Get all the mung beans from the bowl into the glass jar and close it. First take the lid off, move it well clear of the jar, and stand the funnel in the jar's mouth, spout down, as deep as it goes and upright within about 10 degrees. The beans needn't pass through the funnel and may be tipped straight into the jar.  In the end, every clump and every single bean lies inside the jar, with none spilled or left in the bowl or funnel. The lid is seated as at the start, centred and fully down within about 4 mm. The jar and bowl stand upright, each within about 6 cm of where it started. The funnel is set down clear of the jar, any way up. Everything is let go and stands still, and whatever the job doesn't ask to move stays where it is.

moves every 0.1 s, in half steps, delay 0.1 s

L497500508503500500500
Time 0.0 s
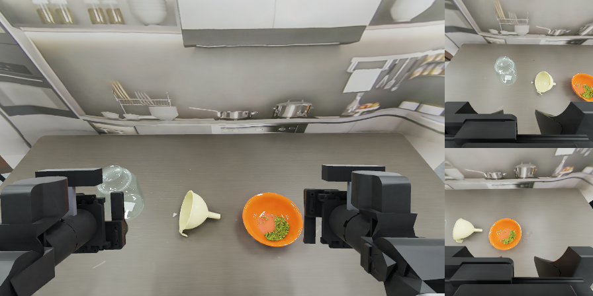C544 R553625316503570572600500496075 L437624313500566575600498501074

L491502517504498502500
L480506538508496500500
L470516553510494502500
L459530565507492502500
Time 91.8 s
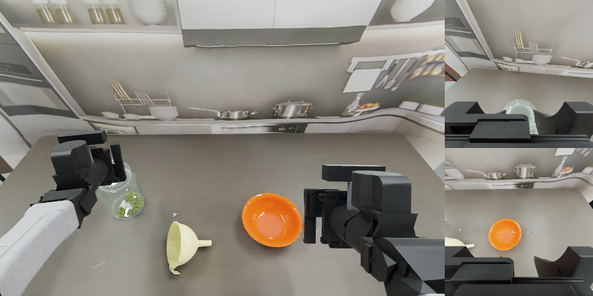C544 R553625316503570572600500496074 L417635367487539591599500514060

L502522482492500500490
L502516485494502500490
L500498494
L500498494
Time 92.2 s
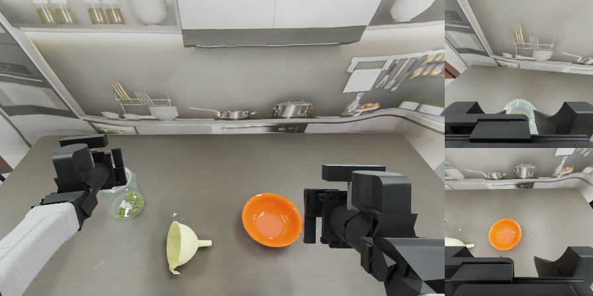C544 R553625316503570572600500496074 L417638365487542590599500514060

hold
hold
L500498497500500500516
L499498499500500500516
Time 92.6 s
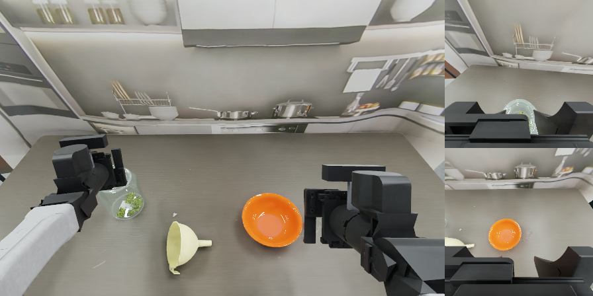C544 R553625316503570572600500496074 L417638364487542590599500514060

L500498500500500500515
L500492503
L497488506
L498490504
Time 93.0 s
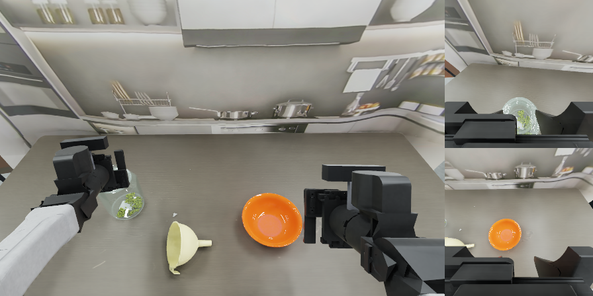C544 R553625316503570572600500496074 L417639363487544589599500514075

L500484503
L499480501
L500464494507500502500
L500448489510500502500
L502434473513500502500
L504434458510500502500
L497444438
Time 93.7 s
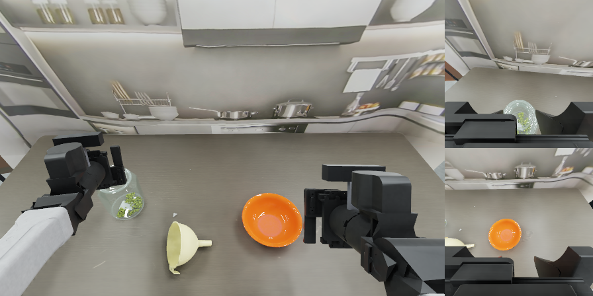C544 R553625316503570572600500496074 L418631361487539591599500514075

L490452427497500500500
L484466436
L476476454497500500500
L477492467
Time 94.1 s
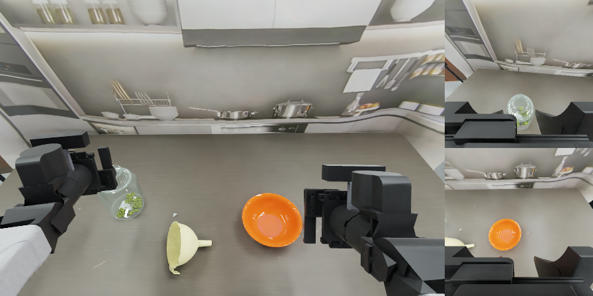C544 R553625316503570572600500496074 L418623351488539591599500513075

L484504474493500501500
L487506477493500501500
L488502481
L485498484
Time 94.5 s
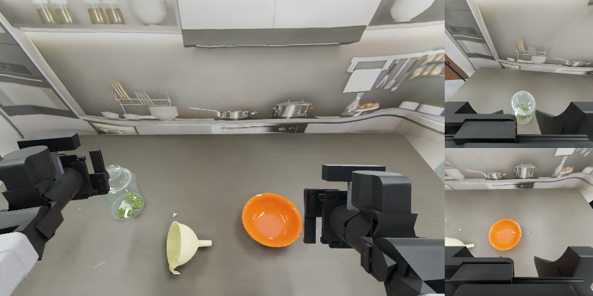C544 R553625316503570572600500496074 L416621346488541591599500513075

L484500482497498500500
L485502481
L486504485
L489504491
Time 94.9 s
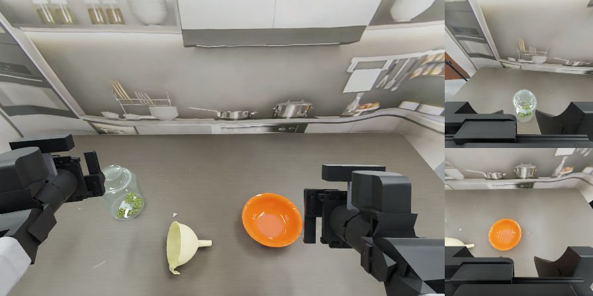C544 R553625316503570572600500496074 L414620344488541590599500513075

L492506494
L492508494
L492510494
L492508494
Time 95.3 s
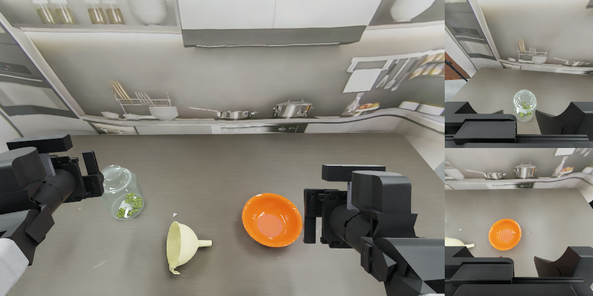C544 R553625316503570572600500496074 L414619343488541591599500513075

L493506496
L496504498
hold
hold
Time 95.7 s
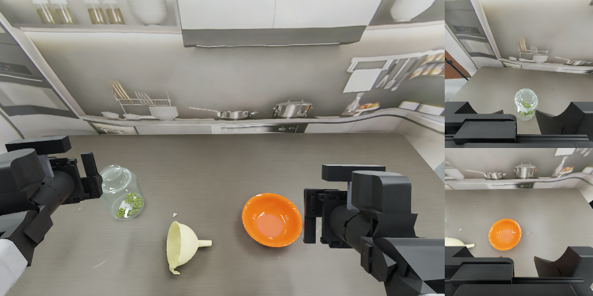C544 R553625316503570572600500496074 L413620343488542590599500514075

hold
hold
hold
hold
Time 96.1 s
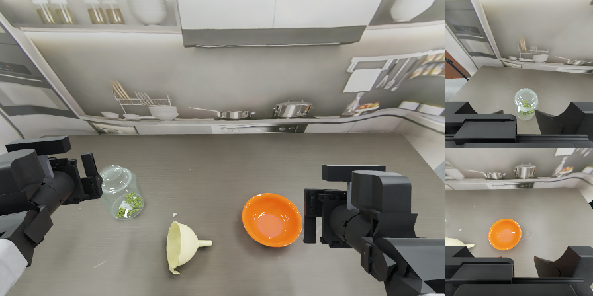C544 R553625316503570572600500496074 L413620343488542590599500514075

hold
hold
hold
hold
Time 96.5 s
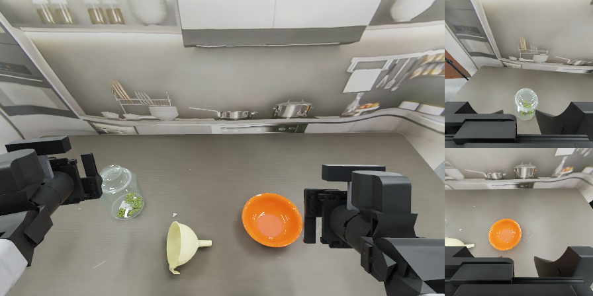C544 R553625316503570572600500496074 L413620343488542590599500514075

hold
hold
hold
hold
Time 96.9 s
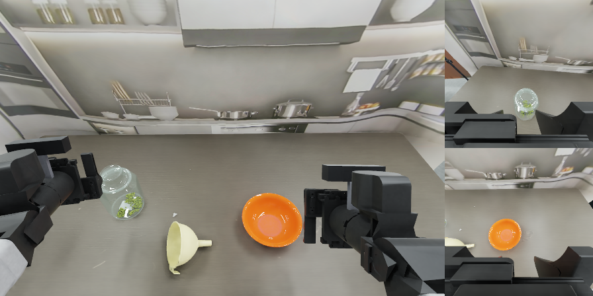C544 R553625316503570572600500496074 L413621343488542590599500514075

done
